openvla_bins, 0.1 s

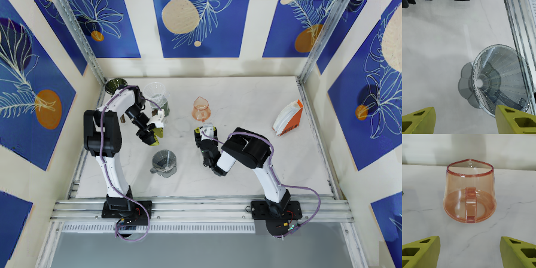R 18 -26 1055, -12 -76 64, 99 -13 4, 50. L -183 25 954, 57 71 41, -15 58 -80, 49. Camera 950, -2 -52 -85

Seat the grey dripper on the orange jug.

128 128 128 128 128 128 137 128 130 127 127 126 125 137
